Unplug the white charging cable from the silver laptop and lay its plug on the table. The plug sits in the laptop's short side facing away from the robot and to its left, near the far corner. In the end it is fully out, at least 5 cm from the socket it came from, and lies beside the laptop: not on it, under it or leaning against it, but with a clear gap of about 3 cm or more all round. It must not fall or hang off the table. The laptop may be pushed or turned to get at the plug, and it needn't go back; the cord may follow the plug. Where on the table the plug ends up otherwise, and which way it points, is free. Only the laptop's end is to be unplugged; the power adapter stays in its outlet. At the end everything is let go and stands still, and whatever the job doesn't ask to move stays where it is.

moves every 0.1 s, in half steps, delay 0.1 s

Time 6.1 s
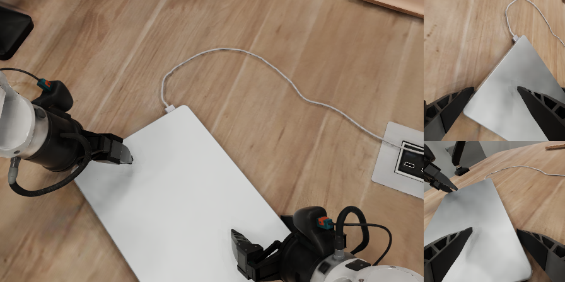C561 R517685317452561563588528539082e556639199 L459684342547586517588455482082e380619271

R486506469497494503500 L518496461488498499500
R486504474497494503500e514490487 L518496468488498499500
R485504472497494503500 L518498468484494499500
R487506471498494501500 L519498469484494499500
R488504475 L521498473486494498500
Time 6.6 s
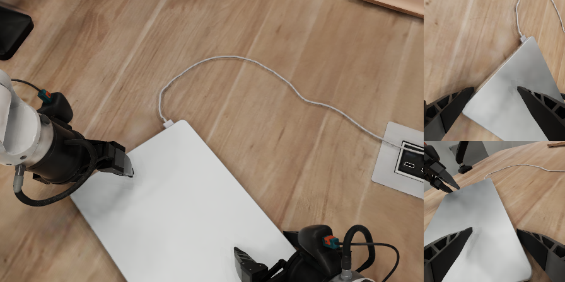C561 R518685311451561562587528541082e559637194 L460685336543589511590457495082e378615273

R488504479 L521496477489498496500e502494510
R488506479497496503500 L522498477486496498500e507494515
R487506477497494503500 L520498476478490499500
R488504475497494503500 L521496477478490499500
R487504482 L521496484488496497500
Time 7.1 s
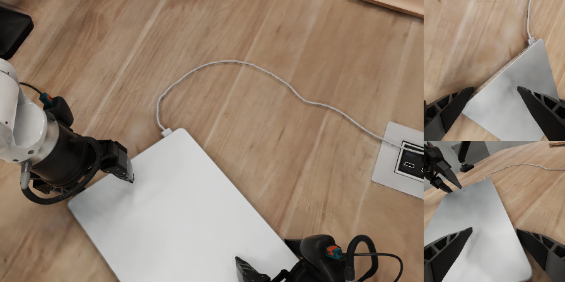C561 R518685308450561561586528543082e560636192 L460685333540592503591460508082e380615276

R485504487 L521496488495500494500
R486504489 L522496490497502493500
R486504489 L520496491498502495500
R487504491 L519496489498502495500
R485504491 L519496489498500495500
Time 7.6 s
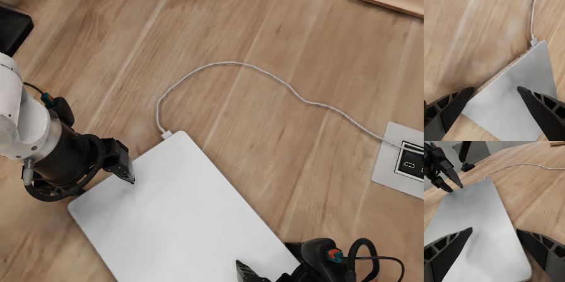C561 R518685307449561560586528543082e561636191 L460685332539592501591461510082e381615277

R485504491 L519496489498500495500
R487504491 L519496489498502495500
R487504491 L519496489498502495500
R497502503 L510492507498502495500
R509500516 L500488524498502495500
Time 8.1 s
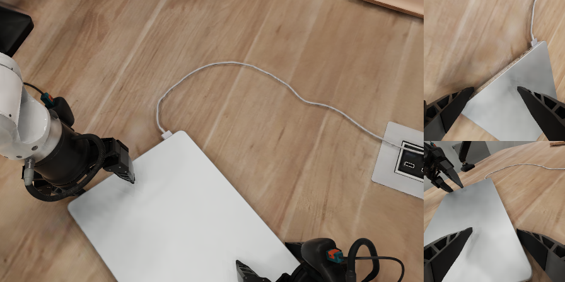C561 R518685307449561560585529543082e561636191 L460685333540592500591460510082e382615277

R515492509 L511484534495488504500
R519482498 L521486537492474517500
R522472486 L551480539490472518460
R527466481 L562476549492472517460
R520478486 L550480532497484508470e553488544
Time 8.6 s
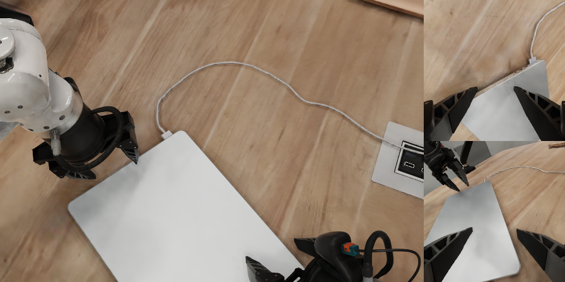C561 R522681307447561559585530544081e563634192 L463683341529596500592472528059e392617284

R520478486 L551486534497486508489e556478545
R522474481 L538492549494478516500
R522474486 L544486544496482511500
R518480485 L547494531495486509500
R516482486e523476487 L537504527494486511500e561470534
